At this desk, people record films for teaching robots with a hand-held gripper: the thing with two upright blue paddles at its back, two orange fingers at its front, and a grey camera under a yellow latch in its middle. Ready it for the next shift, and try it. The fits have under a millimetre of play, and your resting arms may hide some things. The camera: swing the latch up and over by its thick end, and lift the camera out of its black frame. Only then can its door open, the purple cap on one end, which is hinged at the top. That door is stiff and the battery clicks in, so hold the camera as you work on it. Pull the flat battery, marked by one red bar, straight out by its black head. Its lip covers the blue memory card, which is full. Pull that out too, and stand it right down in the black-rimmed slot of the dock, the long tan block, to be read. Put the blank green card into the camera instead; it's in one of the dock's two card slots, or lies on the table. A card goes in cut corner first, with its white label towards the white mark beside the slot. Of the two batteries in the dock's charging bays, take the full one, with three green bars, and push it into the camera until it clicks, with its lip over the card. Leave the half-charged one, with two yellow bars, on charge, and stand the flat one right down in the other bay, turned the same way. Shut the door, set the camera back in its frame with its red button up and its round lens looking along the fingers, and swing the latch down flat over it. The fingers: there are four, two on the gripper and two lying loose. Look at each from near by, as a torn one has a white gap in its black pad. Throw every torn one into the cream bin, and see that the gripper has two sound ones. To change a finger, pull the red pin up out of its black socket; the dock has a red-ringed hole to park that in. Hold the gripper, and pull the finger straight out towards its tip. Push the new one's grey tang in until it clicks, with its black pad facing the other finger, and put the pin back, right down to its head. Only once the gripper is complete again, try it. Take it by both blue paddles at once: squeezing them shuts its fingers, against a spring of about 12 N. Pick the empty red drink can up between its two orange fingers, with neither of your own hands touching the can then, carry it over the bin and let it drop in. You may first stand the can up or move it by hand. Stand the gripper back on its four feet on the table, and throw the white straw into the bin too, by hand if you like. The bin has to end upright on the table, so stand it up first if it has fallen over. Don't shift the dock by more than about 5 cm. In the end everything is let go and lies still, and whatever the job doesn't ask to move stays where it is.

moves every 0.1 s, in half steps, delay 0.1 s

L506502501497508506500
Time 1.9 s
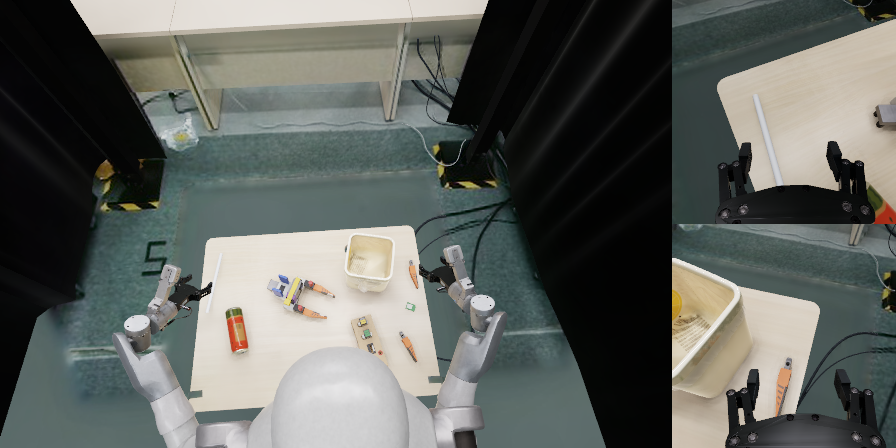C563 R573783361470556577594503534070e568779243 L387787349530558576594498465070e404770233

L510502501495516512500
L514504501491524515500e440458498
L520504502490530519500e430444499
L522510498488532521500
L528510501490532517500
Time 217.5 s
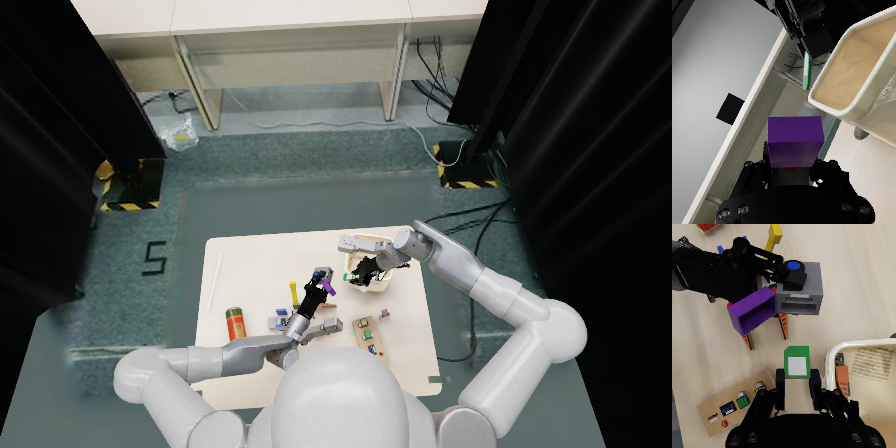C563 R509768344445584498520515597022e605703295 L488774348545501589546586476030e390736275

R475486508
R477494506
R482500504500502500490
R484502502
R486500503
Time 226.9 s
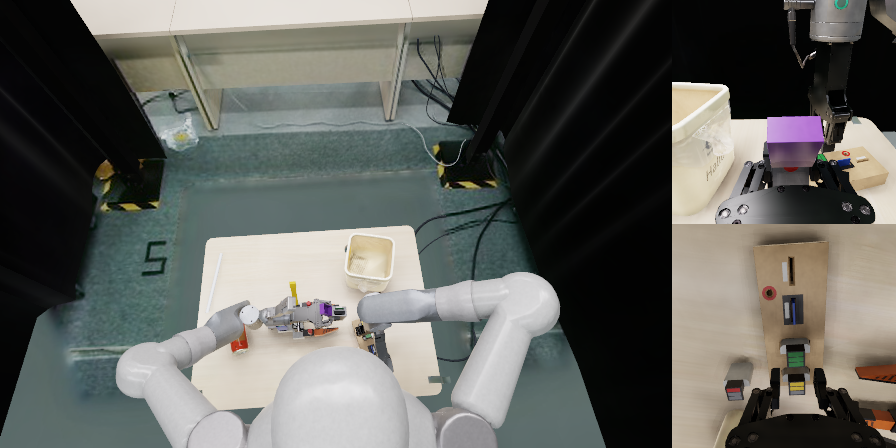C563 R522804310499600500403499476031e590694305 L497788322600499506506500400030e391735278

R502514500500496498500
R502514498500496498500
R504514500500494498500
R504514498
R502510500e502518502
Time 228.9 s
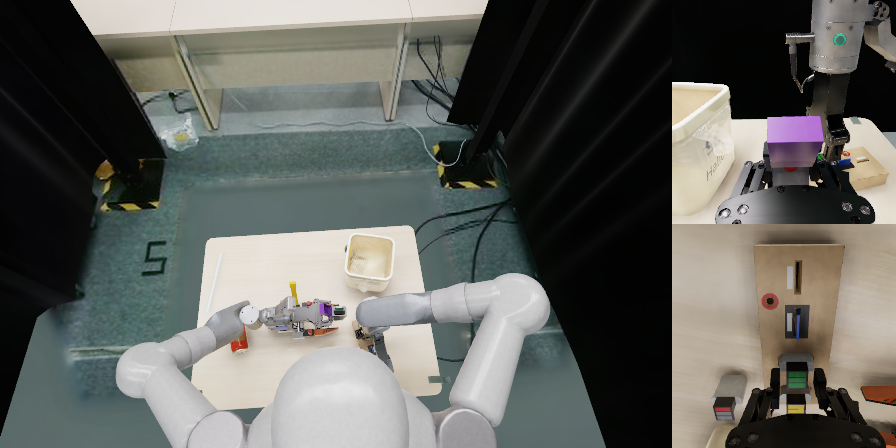C563 R522812310500600500404500472031e589702306 L497788323600499506506500400030e391735278

R500514498e502520500
R498510498
R500504498
hold
hold
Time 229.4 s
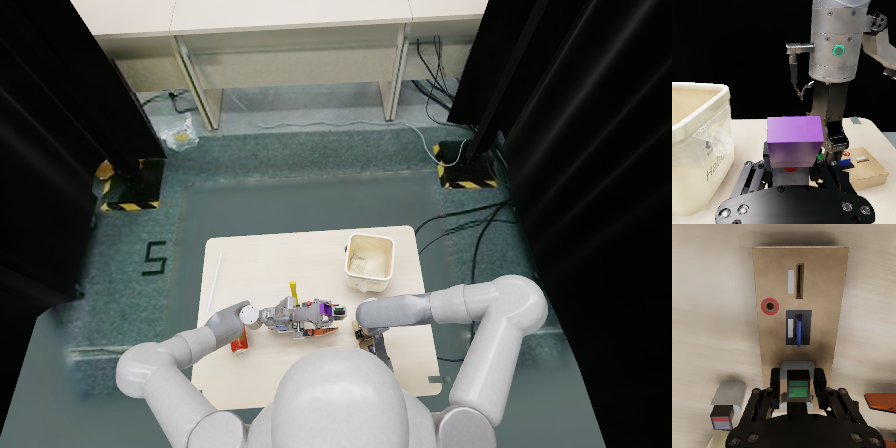C563 R522814310500600500404500472031e589704306 L497788323600499506506500400030e391735278

hold
R498500500500500500469
R498500500500500500469
R498500500500500500481
R498500498500500500481
R498500498500500500481
R500486500
R500470500
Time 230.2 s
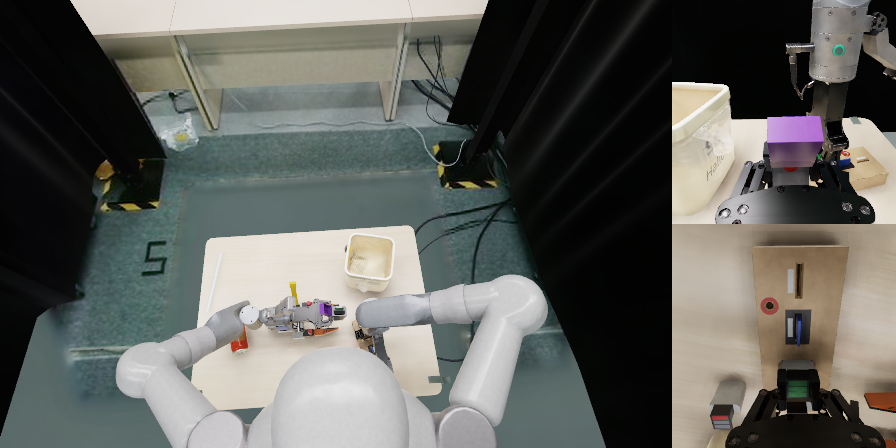C563 R522814310500600500404500472020e589704306 L497788323600499506506500400030e391735278

R498454500
R498448502
R493430505502502504490
R487414513501506508490
R474404524500514516490
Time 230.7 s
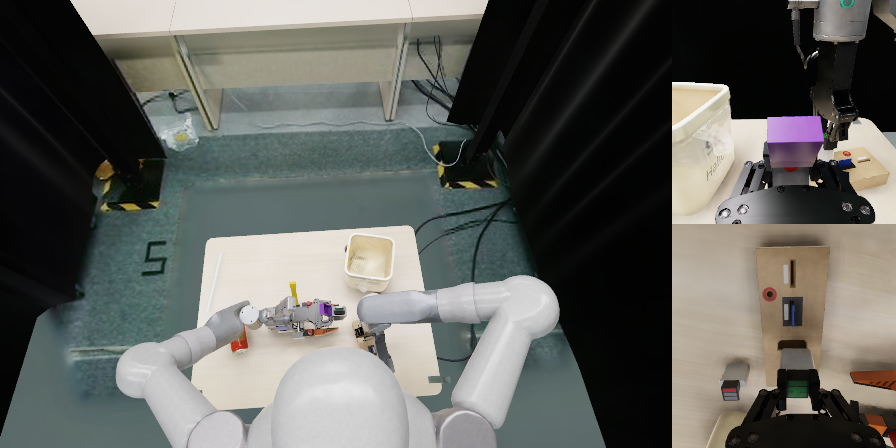C563 R521801309499600499404498473020e592697304 L497788323600499506506500400030e391735278

R467402529500518522490
R461404534498518522490e521456474
R454406536498518522490e508458481
R447414547500516518490
R441422547499514516490
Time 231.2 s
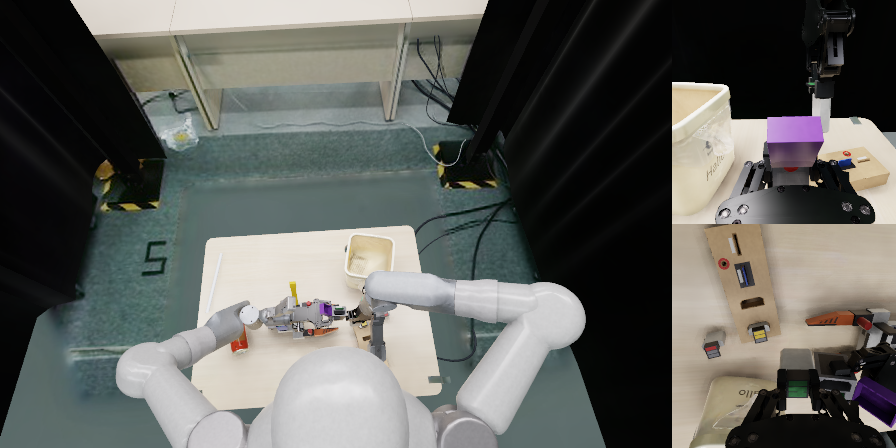C563 R512778316480598497403480489020e597688298 L497788323600499506506500400030e391735278

R459460532501508510490
R478494516
R489508505
R490508503
R489508505
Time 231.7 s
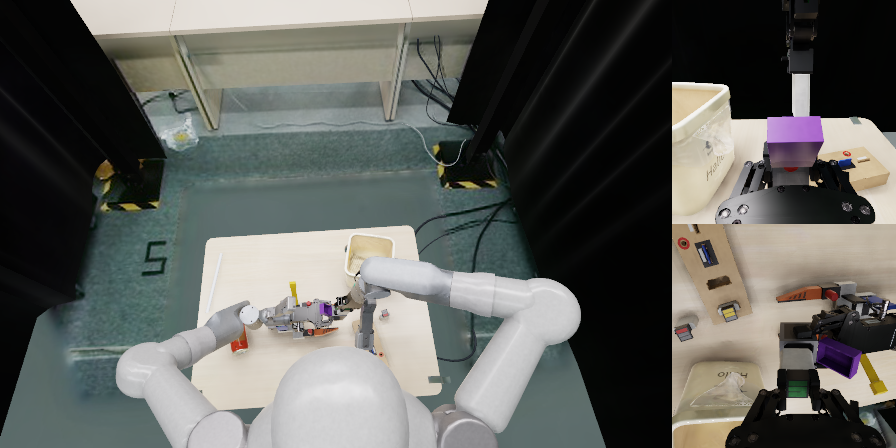C563 R504772321474597498404474494020e594686299 L497788323600499506506500400030e391735278

R489508505
R492508503
R496504502
hold
hold
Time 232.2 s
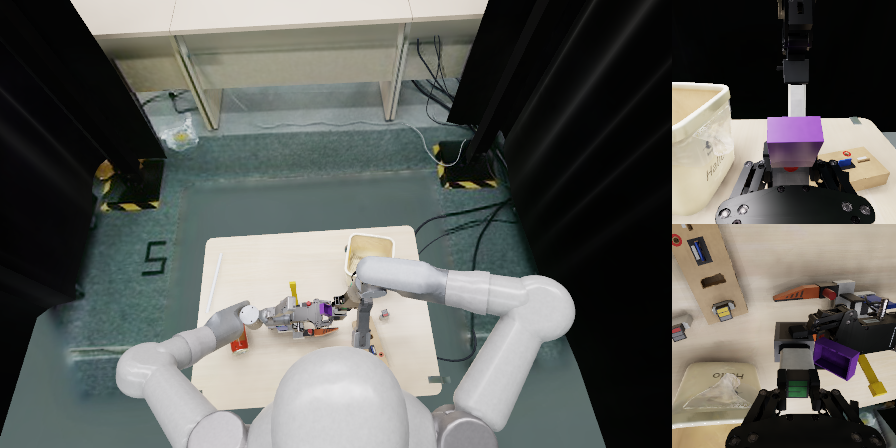C563 R502773322474597498404474494020e592687301 L497788323600499506506500400030e391735278

hold
R498506500498502498490
R498512500496502496490
R500510500
R502504500
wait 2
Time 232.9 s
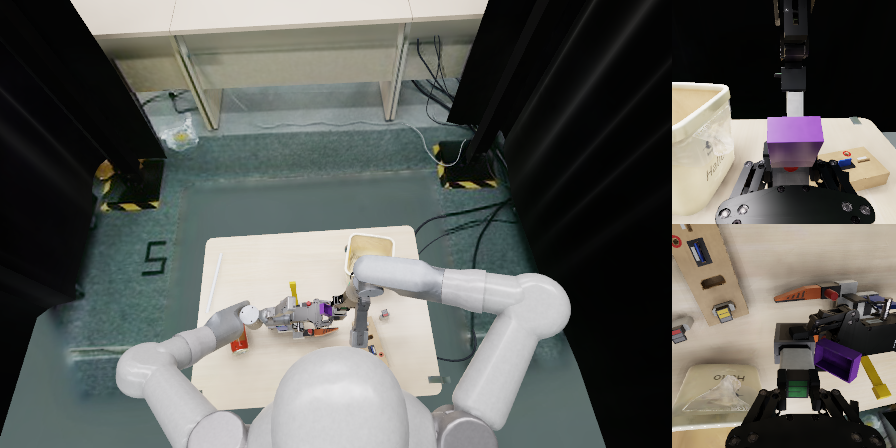C563 R502774322476597497403476495020e591687302 L497788323600499506506500400030e391735278

hold
R502504498
R500506498
R498508498
R498508498
R498510498
R496512500
R496508498
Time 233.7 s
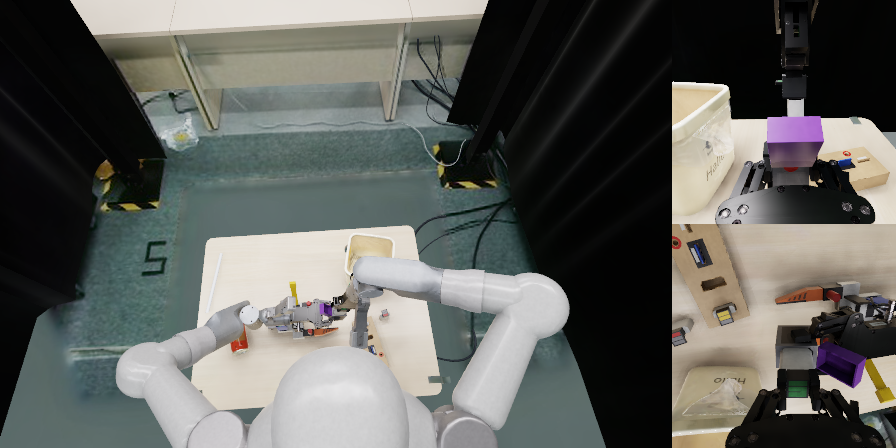C563 R502776322476597497403476495020e590687302 L497788322600499506506500400030e391735278

hold
hold
hold
R496514500
R492526499
R496520498
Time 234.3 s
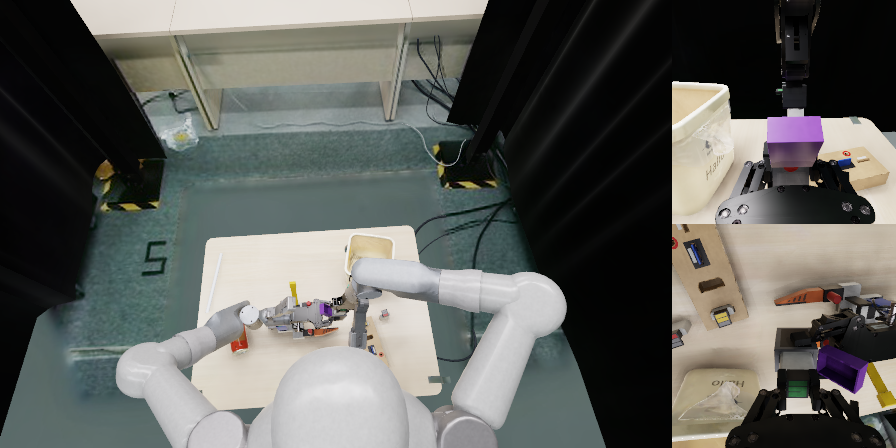C563 R501778322476597497403476495020e589688303 L497788322600499506506500400030e391735278

R496518498
R496518500
R496518500
R496514500
R498512500
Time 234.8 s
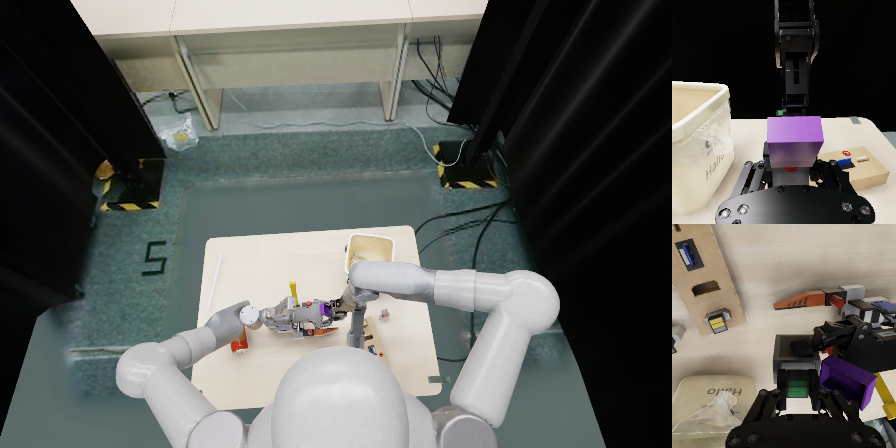C563 R500783322476597497403476495020e588690304 L497788322600499506506500400030e391735278

R498510500
R498510498
R498510498
R498506500
R500504500
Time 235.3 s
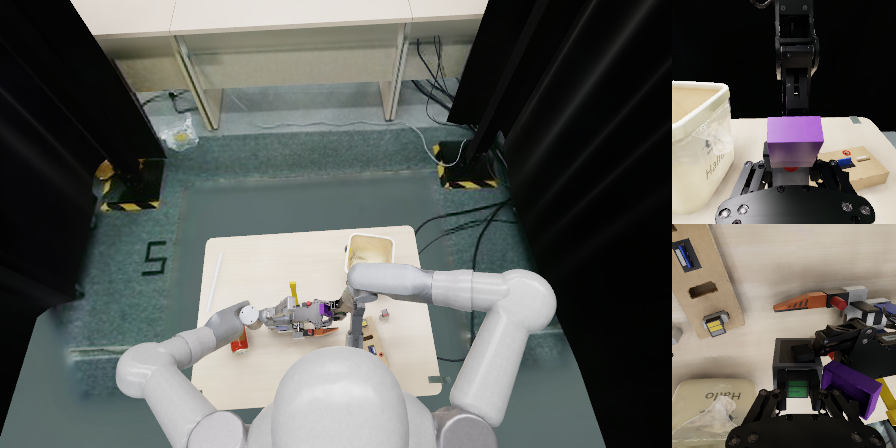C563 R499785322476597497403476495020e587691305 L497788322600500506506500400030e391735278

R500500498
R502496498
R502498500500500500514
R502498500500500500510
R500498500502500498508
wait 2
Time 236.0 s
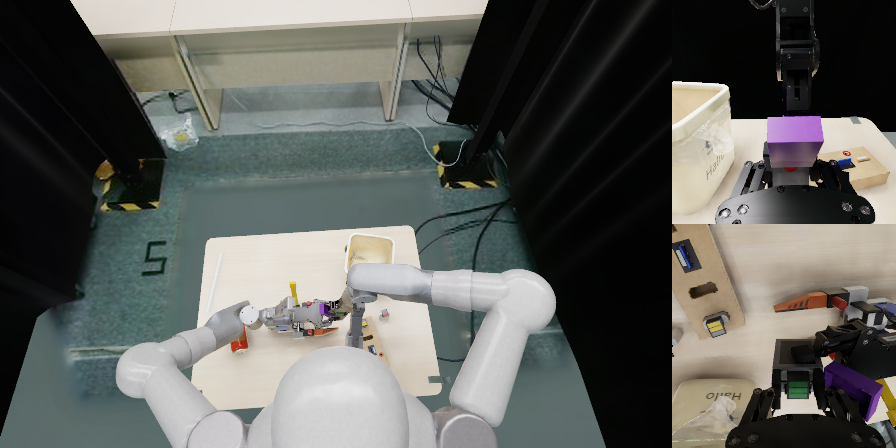C563 R499785322477597497403476495029e587691305 L497788322600499506506500400030e391735278

hold
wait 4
R506478501
R512454499
R482440504
R449438505502500504500
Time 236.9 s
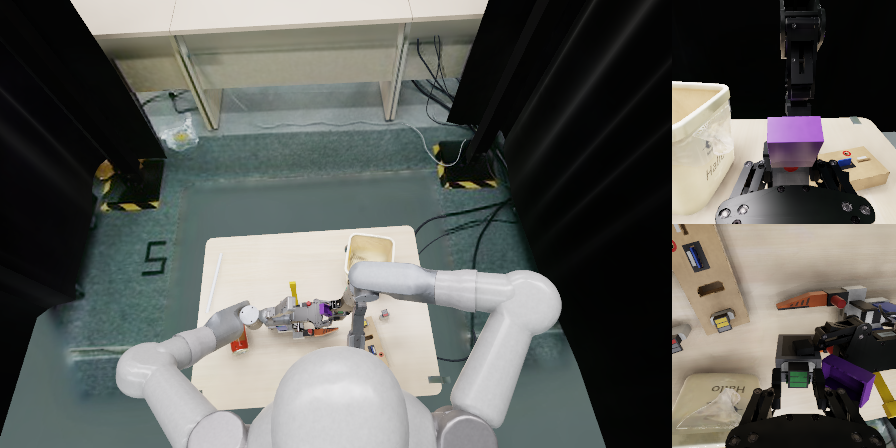C563 R500779321478597497403477495029e587689304 L497788322600499506506500400030e391735278

R429462505
R427486505
R430500499500500502500
R442518497500500504477
R454534498500500504477
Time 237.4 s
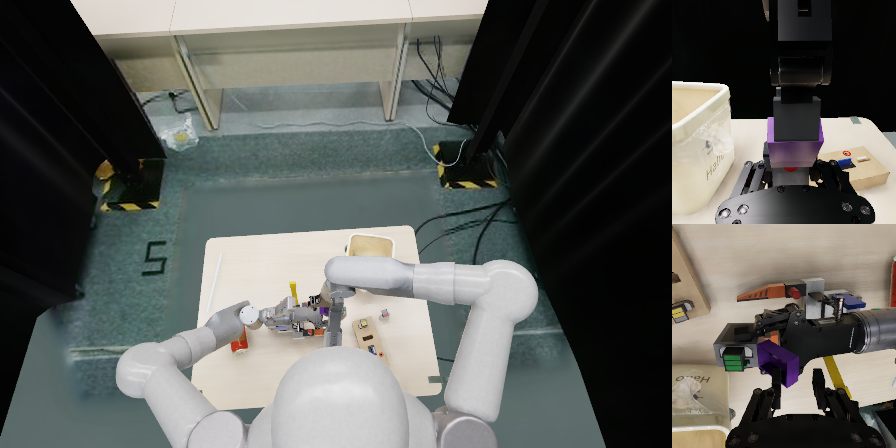C563 R484773322476597499403475495025e576686308 L497788322600499506506500400030e391735278

R476526498500500502486
R494512497
hold
hold
R502508500
R506516501
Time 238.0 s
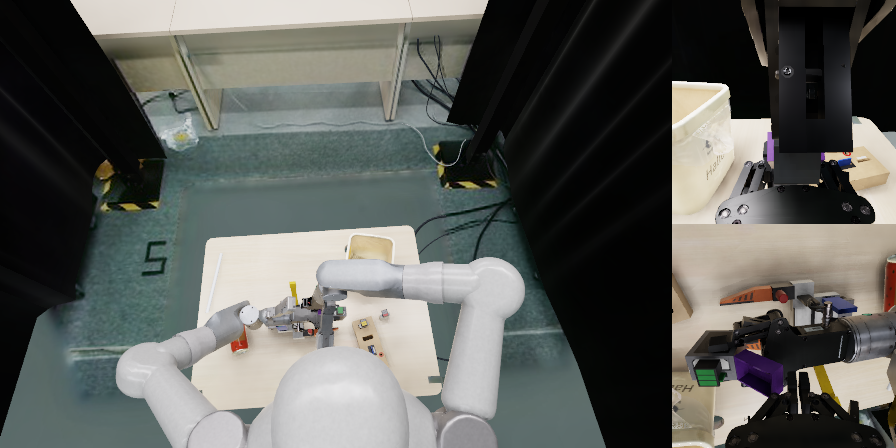C563 R480777322474597499404474495002e572688309 L497788322600500506506500400030e391735278

R522500500
R534482501
R546476504500500498505
R552478505500500496505
R552486505500500500505
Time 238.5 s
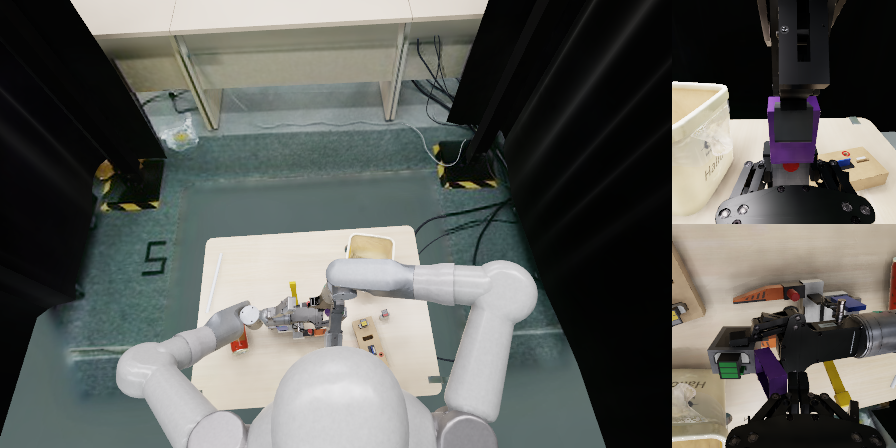C563 R486775322474597499404474495001e578688307 L497788322600499506506500400030e391735278

R552496505500500500505
R550512505500502500505
R546522504
R538532502
R530540499
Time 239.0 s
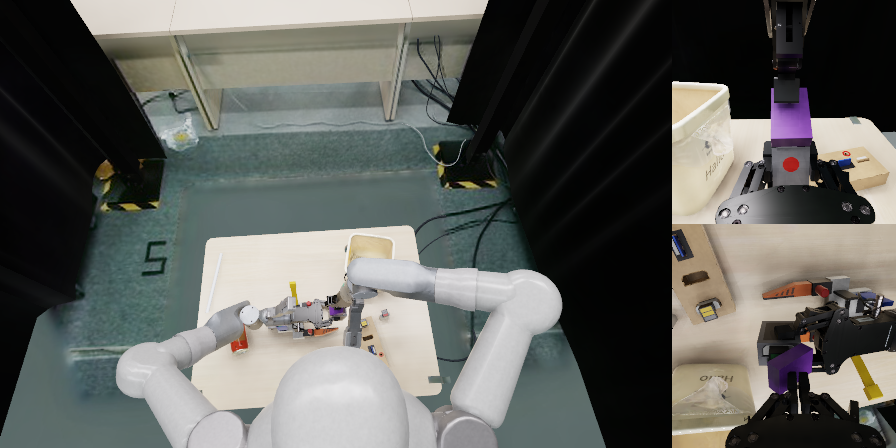C563 R498777324474597500404474495002e588688304 L497788322600499506506500400030e391735278

R518538498
R508532497
R502516496
R500506498
R506490499
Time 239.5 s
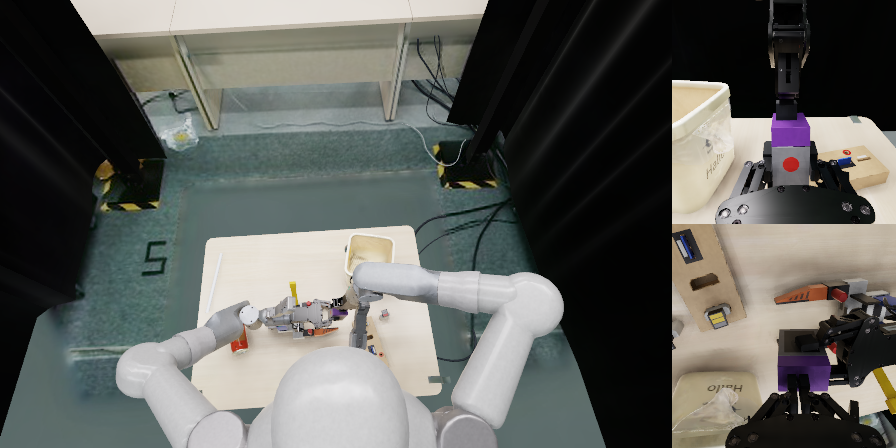C563 R501783324474597500404474495002e590691303 L497788322600500506506500400030e391735278

R510476499
R510464501
R508460503
R504474502
R500488504
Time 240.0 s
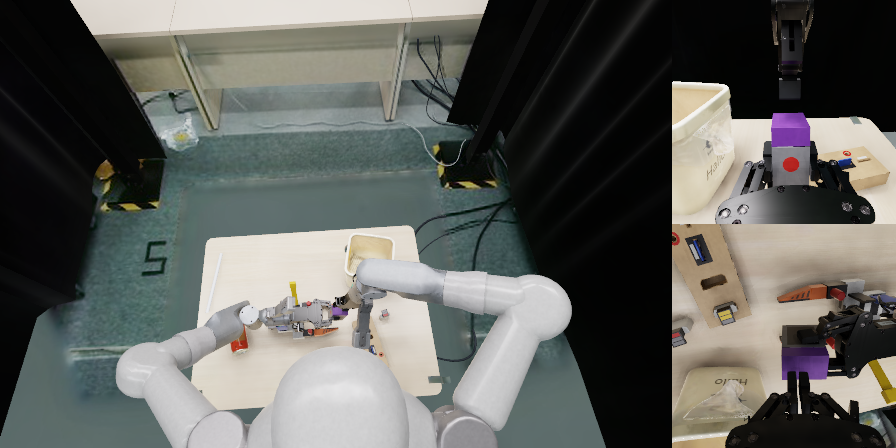C563 R503778323474597499403474495002e592689302 L497788323600499506506500400030e391735278

R500496500
hold
R500496502
R500496502
R500496502
R500496502
R500496502
R500496502
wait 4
R526506504498498496500 L488498499503508506490
R551514509499494494500 L476496500509516511490
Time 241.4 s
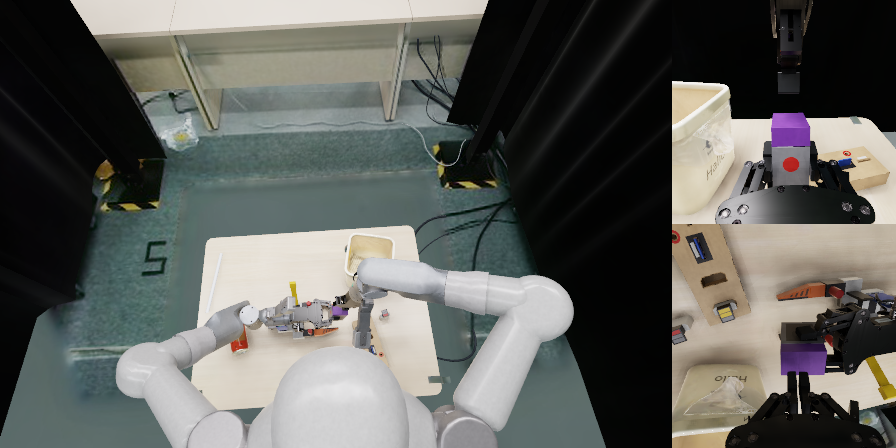C563 R504777323475597498403475494002e593688301 L497788322600500505505500400030e391734278

R565528514497494492530 L467494507511516513490
R565536512495494489530 L467496507511516513490
R565542510495492487520 L467496505511516513490
R542530506497494492500 L477498506507510509490
R538536504495494491500 L481500506507510509490
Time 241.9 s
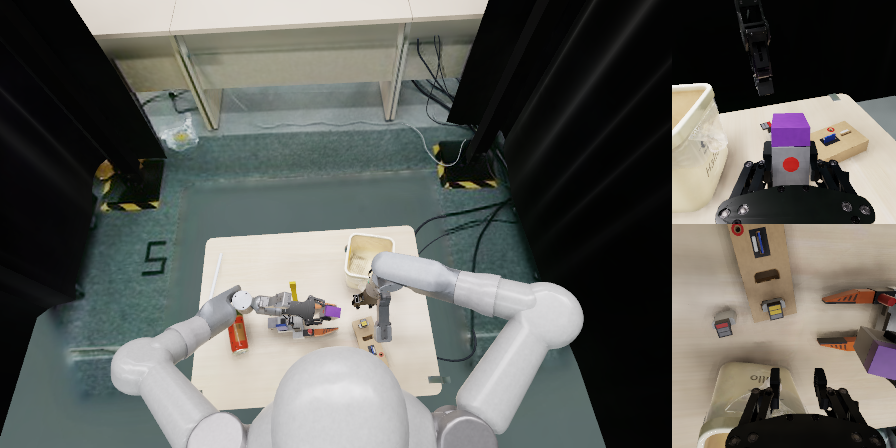C563 R518783326483598495402482488032e597690299 L491786322599510490489509401030e390729280

R546548504493490487500 L478502502511514511490
R552558505491488485500 L478498504513516513490
R534540501495492489500 L486498503509510509490
R530544501493492489500 L490500503509510507490
R536556501491486485500 L486502501511514511490
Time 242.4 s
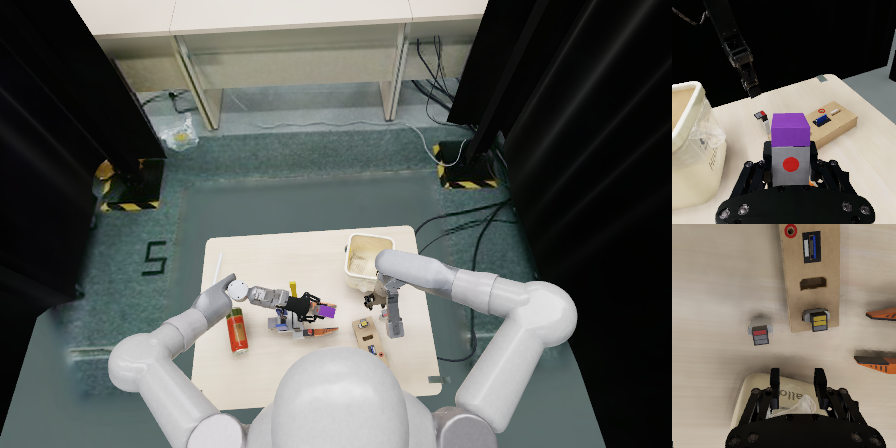C563 R529793328493599490402491481032e596694300 L486786322596520480477515404030e390725282

R542566502490486483500 L484500502515514511490
R526544498493492489500 L490500503509508507490
R517546494497496494500 L486502503511514511490
R515556491496494496500 L480504500519522516490
R511542489494496495500 L477500506525524516490
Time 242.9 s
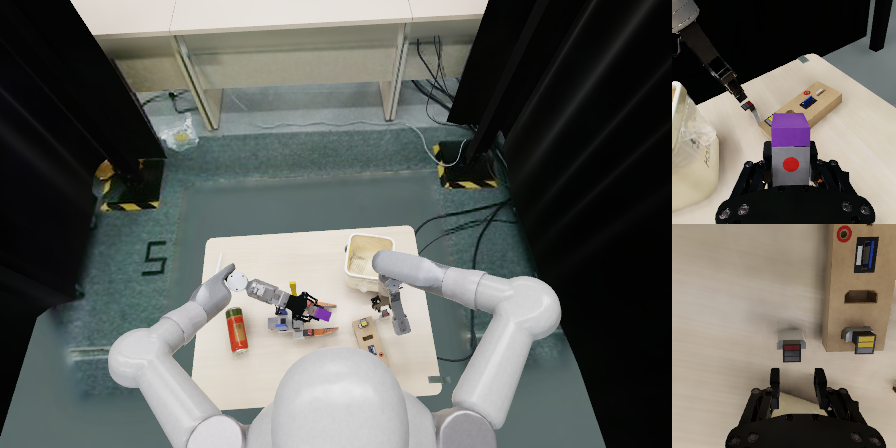C563 R536805330503599485404499473032e592699304 L483787321590532470462523410030e392722284

R503516492 L478500504525524516490
R498504496 L478500504522524518490
R500504496 L478500504522524518490
R500504496 L480500504522524518490
R500504496 L480500502520524518490
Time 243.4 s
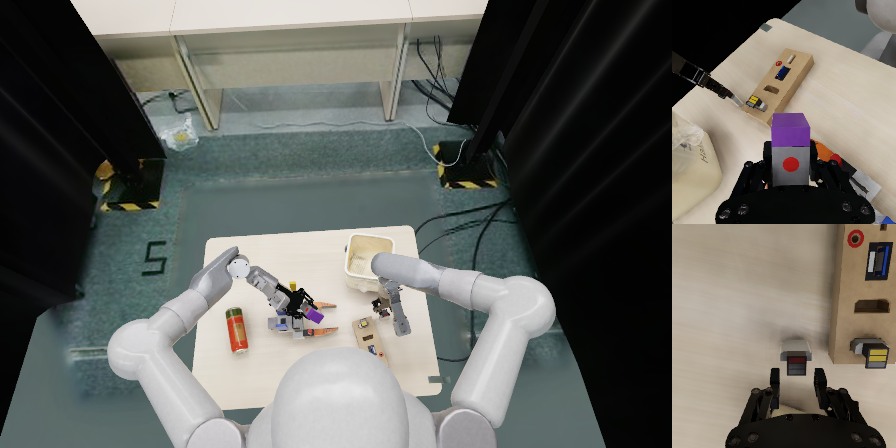C563 R537808329505599483404500472032e591701305 L477787322575553461439532427030e394715287

R500504496 L482502502520524518490
R500502498 L482504502520524520490e518454518
L482504500518524522490e524448520
L482506502518524526490
L484506502518524524490
